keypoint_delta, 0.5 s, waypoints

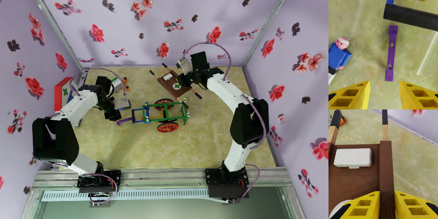R 89 655 573, -44 71 55, 78 0 62, 17. L -245 743 407, 21 97 13, 35 5 -94, 34. Camera 847, 0 86 50, 100 0 0

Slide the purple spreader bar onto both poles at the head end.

R500500500513500511487500489 L503512500505498491513503484
